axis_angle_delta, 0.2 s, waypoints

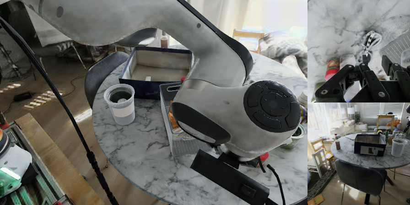R 464 -511 89, 34 16 -93, -14 98 12, 34. Camera 133 -579 569, 51 53 -68, 69 -73 -6

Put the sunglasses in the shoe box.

position: 1.6 0.1 -3.0; rotation: 0.50 0.73 -0.47 1.1; gripper: 3.4
